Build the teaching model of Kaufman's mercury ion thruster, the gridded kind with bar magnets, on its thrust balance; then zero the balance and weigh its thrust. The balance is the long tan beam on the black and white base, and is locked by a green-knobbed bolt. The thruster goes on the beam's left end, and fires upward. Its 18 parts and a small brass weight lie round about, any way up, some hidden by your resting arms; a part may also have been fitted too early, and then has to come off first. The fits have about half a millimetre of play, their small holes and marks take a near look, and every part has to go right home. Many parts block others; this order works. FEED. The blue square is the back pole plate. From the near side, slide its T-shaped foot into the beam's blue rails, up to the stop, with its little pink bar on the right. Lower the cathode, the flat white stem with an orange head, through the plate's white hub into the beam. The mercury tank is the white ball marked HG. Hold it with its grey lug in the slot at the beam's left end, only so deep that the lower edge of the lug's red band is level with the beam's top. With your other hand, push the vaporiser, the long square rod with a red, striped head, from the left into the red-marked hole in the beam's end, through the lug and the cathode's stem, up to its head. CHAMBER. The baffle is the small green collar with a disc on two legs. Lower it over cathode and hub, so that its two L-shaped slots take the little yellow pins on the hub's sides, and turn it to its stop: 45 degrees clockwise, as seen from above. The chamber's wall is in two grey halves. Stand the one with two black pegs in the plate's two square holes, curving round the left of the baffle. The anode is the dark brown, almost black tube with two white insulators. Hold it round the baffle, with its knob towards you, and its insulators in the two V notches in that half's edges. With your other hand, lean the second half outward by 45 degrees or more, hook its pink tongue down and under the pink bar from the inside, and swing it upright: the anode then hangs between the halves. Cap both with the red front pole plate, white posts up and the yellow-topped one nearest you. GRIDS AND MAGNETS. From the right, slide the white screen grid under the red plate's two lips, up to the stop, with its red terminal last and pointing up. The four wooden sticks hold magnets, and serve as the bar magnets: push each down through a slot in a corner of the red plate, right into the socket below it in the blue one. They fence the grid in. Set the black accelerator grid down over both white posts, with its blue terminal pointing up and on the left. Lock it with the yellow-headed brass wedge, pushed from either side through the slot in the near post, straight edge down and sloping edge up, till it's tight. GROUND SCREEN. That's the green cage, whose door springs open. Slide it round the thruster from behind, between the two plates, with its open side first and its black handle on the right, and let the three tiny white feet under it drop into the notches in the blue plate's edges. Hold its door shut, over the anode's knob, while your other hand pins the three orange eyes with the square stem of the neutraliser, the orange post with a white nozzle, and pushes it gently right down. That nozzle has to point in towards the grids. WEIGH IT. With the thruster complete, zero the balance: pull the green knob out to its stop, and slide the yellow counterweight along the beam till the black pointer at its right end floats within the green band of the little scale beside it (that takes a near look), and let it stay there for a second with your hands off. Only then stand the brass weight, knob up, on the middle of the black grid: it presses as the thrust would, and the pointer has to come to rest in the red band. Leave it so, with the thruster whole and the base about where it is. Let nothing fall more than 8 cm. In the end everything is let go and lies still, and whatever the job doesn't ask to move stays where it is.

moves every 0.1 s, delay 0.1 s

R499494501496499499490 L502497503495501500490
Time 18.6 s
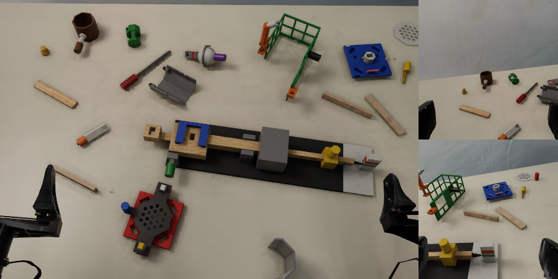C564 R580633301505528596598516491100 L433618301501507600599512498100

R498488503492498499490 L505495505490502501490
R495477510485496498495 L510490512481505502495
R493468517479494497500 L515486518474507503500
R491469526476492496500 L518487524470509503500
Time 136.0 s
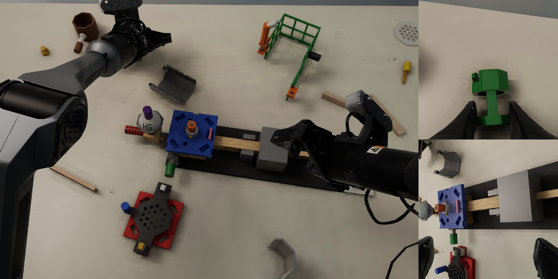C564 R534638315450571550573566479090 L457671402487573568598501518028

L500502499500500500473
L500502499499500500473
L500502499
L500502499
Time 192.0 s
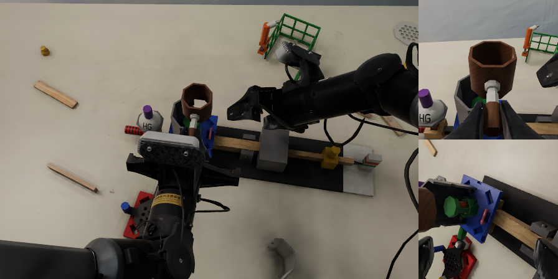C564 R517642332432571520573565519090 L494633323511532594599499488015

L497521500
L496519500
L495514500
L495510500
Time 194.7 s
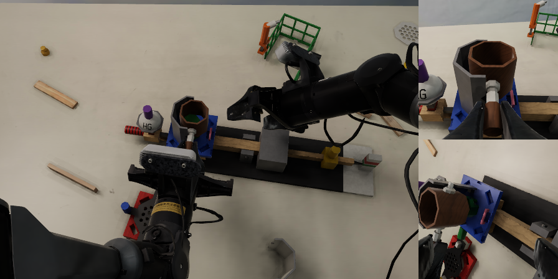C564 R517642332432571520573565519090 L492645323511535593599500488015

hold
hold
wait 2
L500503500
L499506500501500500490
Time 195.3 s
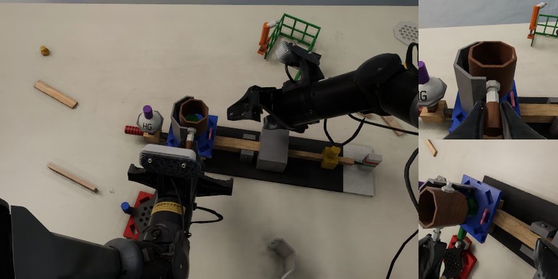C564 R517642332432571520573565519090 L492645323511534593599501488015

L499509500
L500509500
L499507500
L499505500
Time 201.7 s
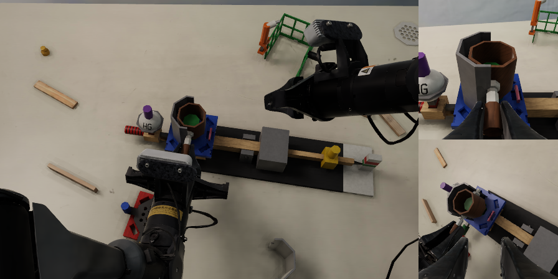C564 R526617326441570540580545539030 L490648323512533594599501487015

R535437479527507490500
R535442478526508491500
R520470476515503492500
R507496476506500493500
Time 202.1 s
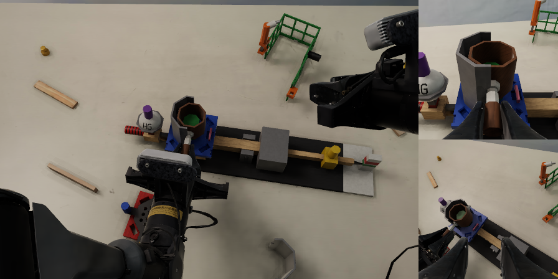C564 R537597318451561562586524545030 L490648323512533594599501487015

R491528472494495491500
R482551468486491490500
R481562463482490487500
R483566460482489484500
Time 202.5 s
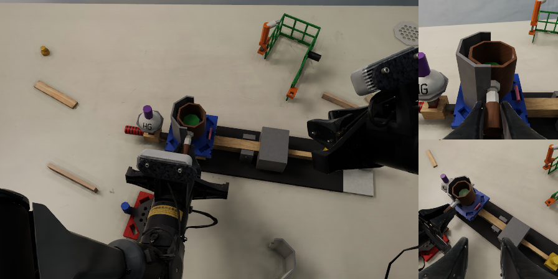C564 R534605307452569555585519550030 L490648323512533594599501487015

R489566457483489482500
R495567455485488480500
R503563455488488478500
R509560455490488477500
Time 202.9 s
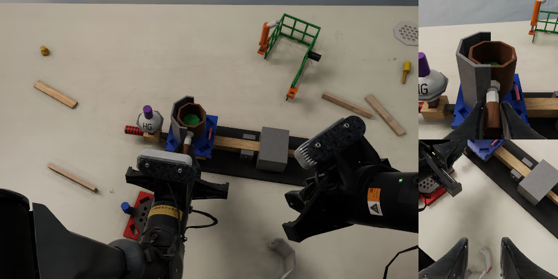C564 R532626290461586534580513559030 L490648323512533594599501487015

R513547466494490480500
R513536475497492483500
R508520488499496489500
R504510497501498494500
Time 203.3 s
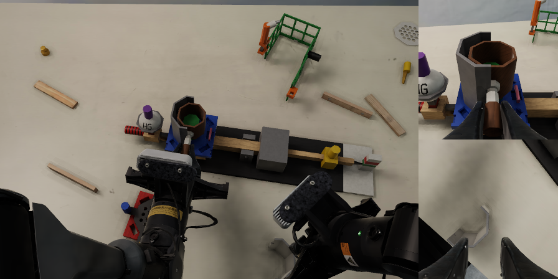C564 R536641278477595523574502567030 L490648323512533594599501487015

R501504501
R501503502
R501503502
R501503502
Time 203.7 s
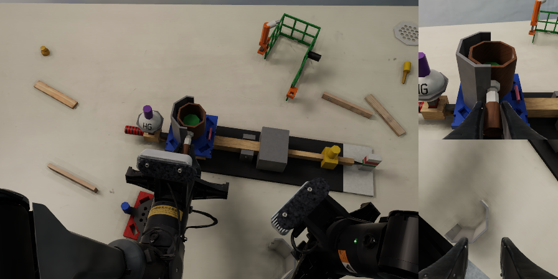C564 R536642278479595523574500567030 L490648323512533594599501487015

R500503501
hold
hold
hold
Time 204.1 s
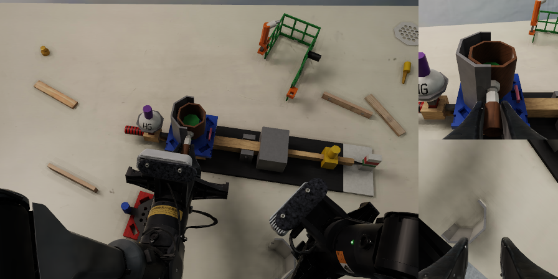C564 R537643278481595524574498568030 L490648323512533594599501487015

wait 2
R498505502
R497511504500501501500
R495520507
R493527509501502501500
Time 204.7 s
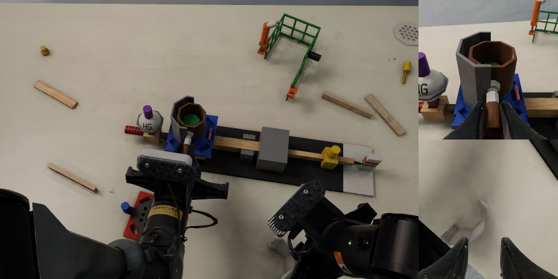C564 R536645278481595524574498568030 L490648323512533594599501487015

R492528509
R493526509
R494518507
R495512505
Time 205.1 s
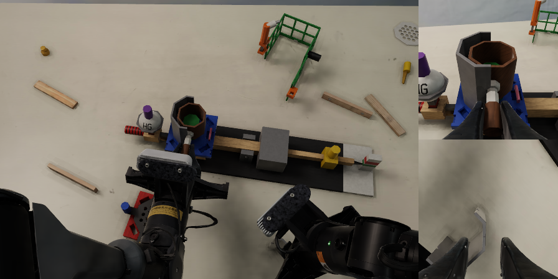C564 R535655280482595524574497567030 L490648323512533594599501487015

R497505504
R498501503
R499500502500500501483
R499500502500500501483
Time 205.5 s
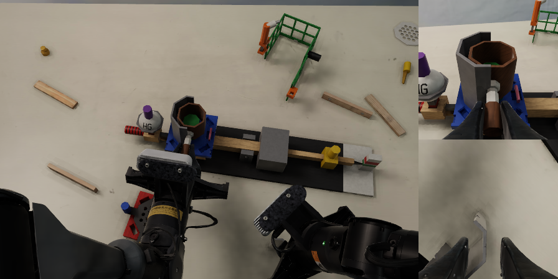C564 R534657281482595524574497567026 L490648323512533594599501487015

R499500502500500501492
hold
hold
hold
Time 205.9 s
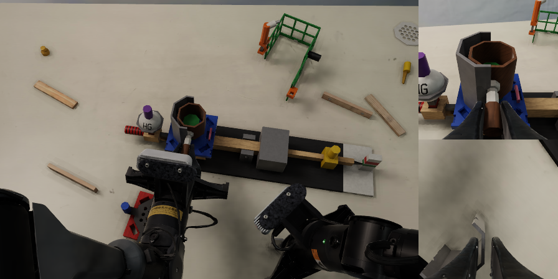C564 R534657282481595525574497567013 L490648323512533594599501487015

R500500499499501500487
R500500499499501500487
hold
hold
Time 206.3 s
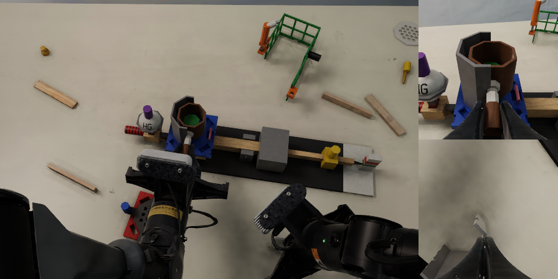C564 R534657282481595525574498567002 L490648323512533594599501487015

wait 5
R500495500
R500490500
R500481501
R499473501
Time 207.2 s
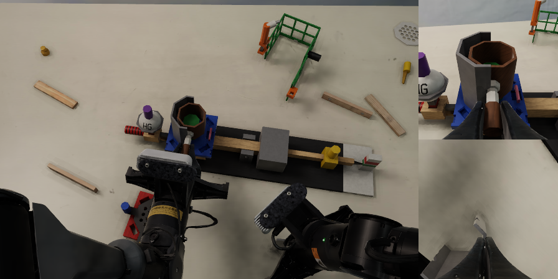C564 R534656281483596523575498566002 L490648323512533594599501487015

R500467499
R503466496
R508469490
R513471485
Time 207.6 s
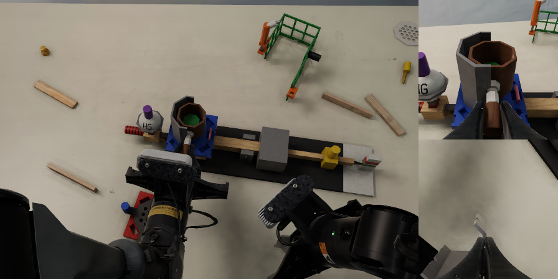C564 R535647280483596523575498566002 L490648323512533594599501487015

R517475483
R519477483
R516481488
R513485492
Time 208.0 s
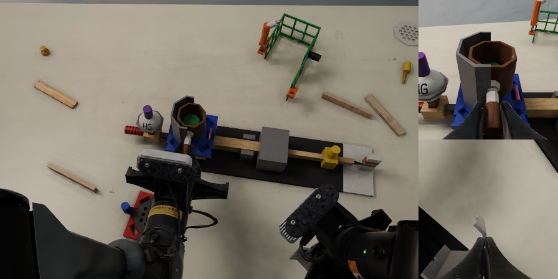C564 R540641274482596522575498566002 L490648323512533594599501487015

R507489498
R503492501503500501499
R501493503503499502499
R500494504503499502499
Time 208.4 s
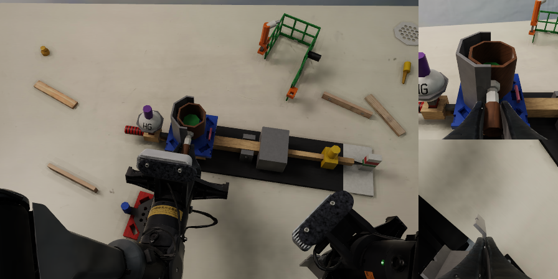C564 R543639272483596522575498566002 L490648323512533594599501487015

R500494505503500502499
R500495504503500501499
R500495503
R500497503
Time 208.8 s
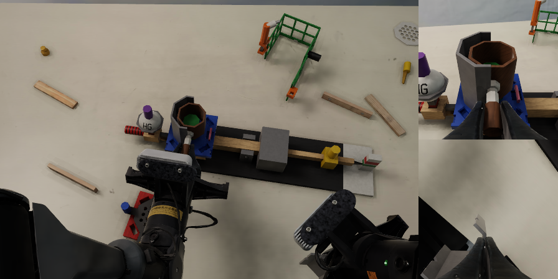C564 R543638273482596523575498566002 L490648323512533594599501487015

R500499501
hold
hold
hold
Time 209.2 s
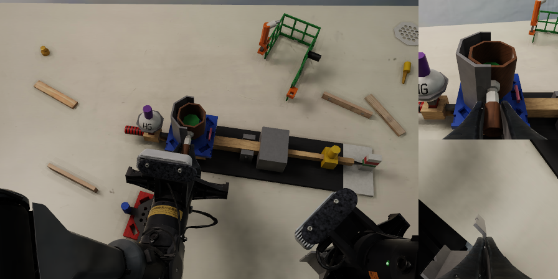C564 R543637273482595524575497566002 L490648323512533594599501487015

R497496497500499503499
R494491494501498505499
R490483489501497509499
R488478485501497512499
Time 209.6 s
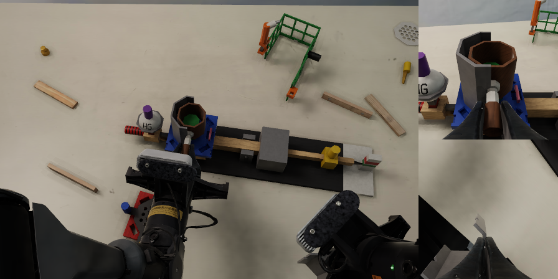C564 R542636272478594525574500568002 L490648323512533594599501487015

R488475482500497514499
R489474481499498515499
R492478484499498512499
R495482487498499510499
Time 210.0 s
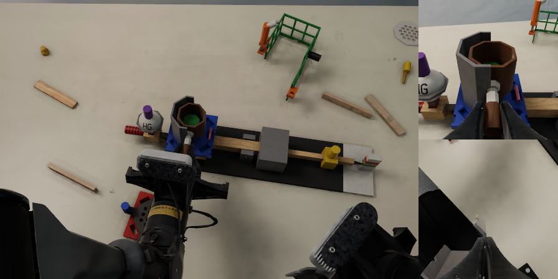C564 R538628266462590523570511571002 L490648323512533594599501487015

R498490493499499505499
R499495497
hold
hold
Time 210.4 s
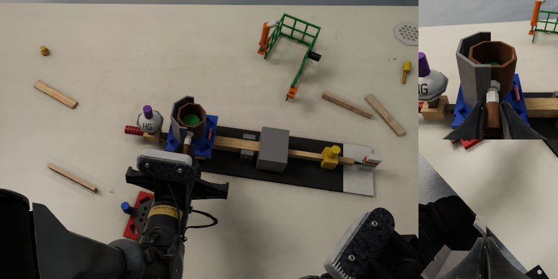C564 R537624263456587522568517571002 L490648323512533594599501487015

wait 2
R501497509500505502499
R502493518501510503499
R507487534502519505499
R511481545504524506499
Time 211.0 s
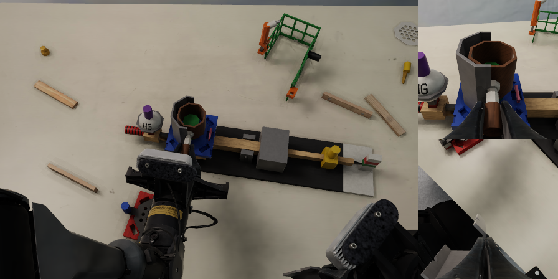C564 R537623267457586526574517565002 L490648323512533594599501487015

R520477552506528507499
R526474553507530508499
R533473550508530507499
R538472547509530506499
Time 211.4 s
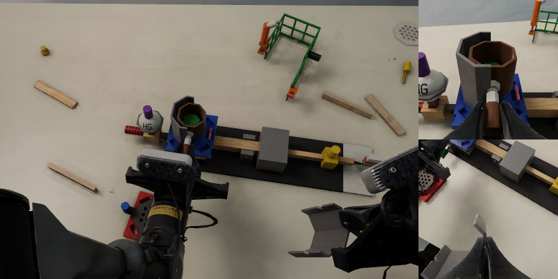C564 R545616285464581546591519537002 L490648323512533594599501487015

R545472541511530505499
R549472536512529504499
R554471529512529502499
R556471524512528500499
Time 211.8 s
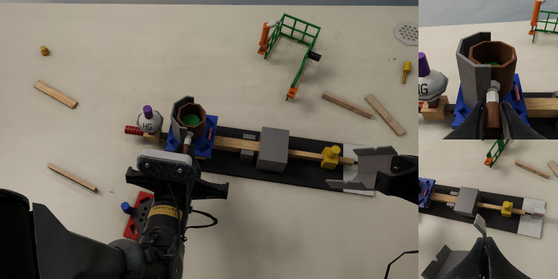C564 R561607299482574565598520503002 L490648323512533594599501487015

R558471515512528498499
R560470509512528496499
R561470500512529495499
R561469495511529493499
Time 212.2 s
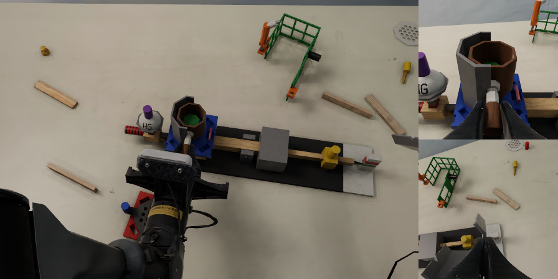C564 R582599304511566574594518471002 L490648323512533594599501487015

R559469486510528492499
R558469481509528490499
R555468472508528489499
R551468467507528488499
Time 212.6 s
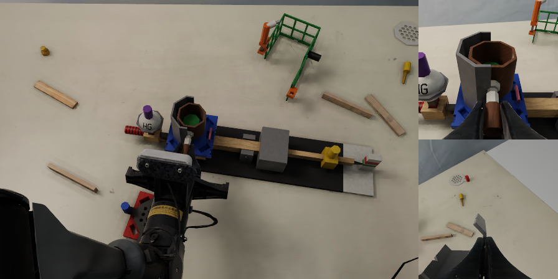C564 R603590298543557570579513440002 L490648323512533594599501487015

R545469464506527488499
R540471463504525488499
R528481485502512492499
R519490504500500495499
